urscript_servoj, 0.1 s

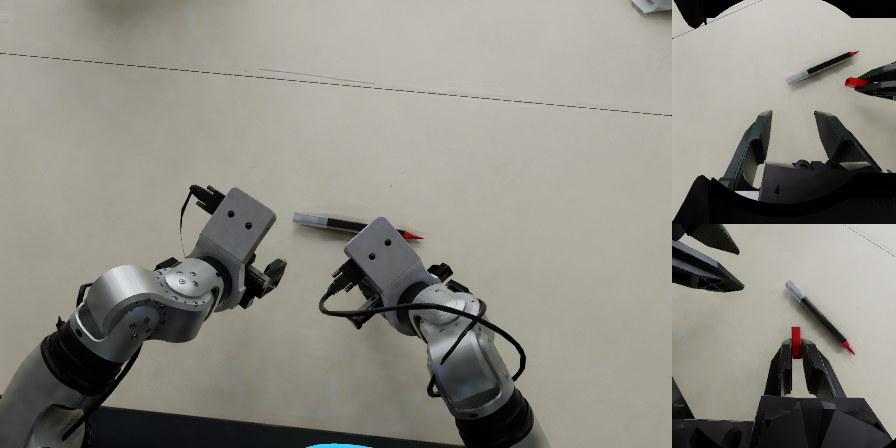R joints -39 -12 25 -14 1 81 30, 310 10 40, 44 53 -73, 78 -63 1, 10. L joints -38 49 -14 -18 -86 72 32, 310 123 61, 56 -29 -77, -44 -90 2, 49. Camera 69 6 939, 31 5 -95, 15 -99 0
servoj([-0.6879, -0.2128, 0.4409, -0.2465, 0.0246, 1.4102, 0.5171]) # right
rq_move(224) # right
servoj([-0.6631, 0.8555, -0.2494, -0.3209, -1.4924, 1.2540, 0.5550]) # left
rq_move(102) # left

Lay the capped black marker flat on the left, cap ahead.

servoj([-0.6677, -0.3983, 0.3590, -0.3331, 0.0896, 1.3976, 0.6553]) # right
rq_move(255) # right
servoj([-0.7984, 0.8713, -0.4464, -0.2287, -1.2192, 1.1563, 0.1801]) # left
rq_move(99) # left
